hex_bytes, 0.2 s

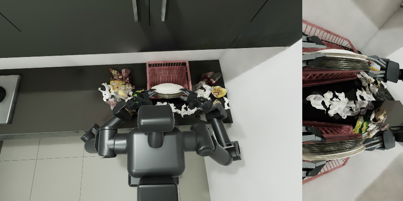R 217 1062 398, -76 33 55, 17 -72 67, 44. L 20 1058 409, 73 33 60, 23 71 -66, 13. Camera 1238, 0 95 30, 100 0 0

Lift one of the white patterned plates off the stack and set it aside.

82081D80B7F780F7EEC638038087FC80E7EF7FCFFF
